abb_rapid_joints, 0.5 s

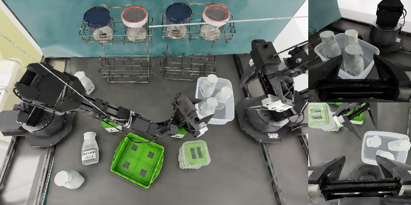R joints 12 -48 35 -4 77 12, -24 -262 274, -3 44 -90, 100 1 -3, 62. L joints -12 37 -2 113 43 -130, 0 -186 143, 46 -87 -19, -88 -47 2, 63. Camera -258 -1 701, 45 0 -89, -2 -100 -1
T_ROB_R: MoveAbsJ [12.1,-47.5,35.5,-4.0,76.6,11.5], vmax, fine, tool0;
T_ROB_R: g_MoveTo 62.1;
T_ROB_L: MoveAbsJ [-11.7,36.8,-2.2,113.2,42.8,-129.6], vmax, fine, tool0;
T_ROB_L: g_MoveTo 62.6;

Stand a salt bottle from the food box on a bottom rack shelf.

T_ROB_R: MoveAbsJ [11.5,-46.6,35.8,-5.0,76.8,11.7], vmax, fine, tool0;
T_ROB_R: g_MoveTo 63.0;
T_ROB_L: MoveAbsJ [-10.7,36.9,-1.8,115.0,44.0,-130.0], vmax, fine, tool0;
T_ROB_L: g_MoveTo 63.0;
